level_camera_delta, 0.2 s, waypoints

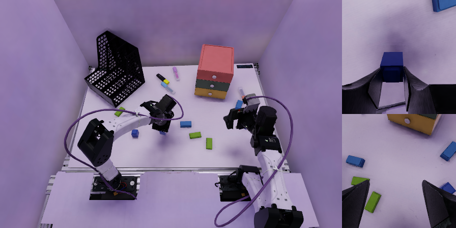R 271 765 450, -33 39 86, 94 13 31, 82. L -63 875 438, 14 93 34, 96 -4 -29, 31. Camera 952, -2 86 52, 100 2 0

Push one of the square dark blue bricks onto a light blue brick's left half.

R500500500 L529501517497486505486
